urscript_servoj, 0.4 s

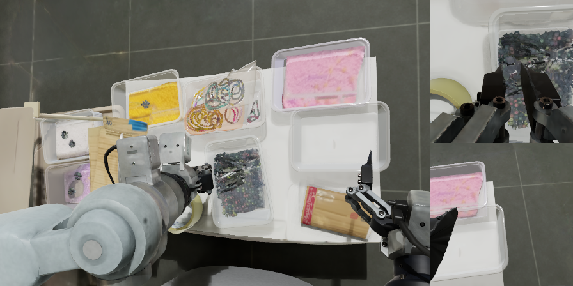R joints 24 12 -94 130 93 10 54, 454 -296 201, 79 -7 -61, -9 -100 0, 92. L joints -11 -64 64 -100 -145 6 -81, 429 26 108, 19 4 -98, 8 -100 -2, 13. Camera 448 -200 700, 4 33 -94, 1 -94 -33
servoj([0.4235, 0.2161, -1.6473, 2.2723, 1.6200, 0.1748, 0.9453]) # right
rq_move(2) # right
servoj([-0.1864, -1.1186, 1.1102, -1.7533, -2.5351, 0.1014, -1.4058]) # left
rq_move(218) # left

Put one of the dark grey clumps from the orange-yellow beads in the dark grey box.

rq_move(0) # right
servoj([-0.1575, -1.2507, 1.2506, -1.7143, -2.4959, -0.0523, -1.3406]) # left
rq_move(255) # left
